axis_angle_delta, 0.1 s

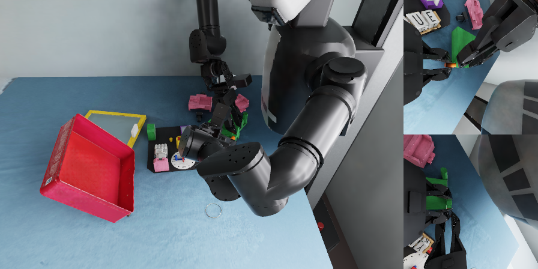R 168 -35 60, -38 27 -88, 57 82 0, 30. L 193 -4 26, -47 -63 -61, -80 59 0, 14. Camera 315 703 724, -1 -73 -68, -100 1 0

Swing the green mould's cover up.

right position: -0.1 0.0 -0.1; rotation: 0.50 0.85 -0.17 0.3; gripper: 0.0
left position: 0.0 0.0 0.0; gripper: 0.0
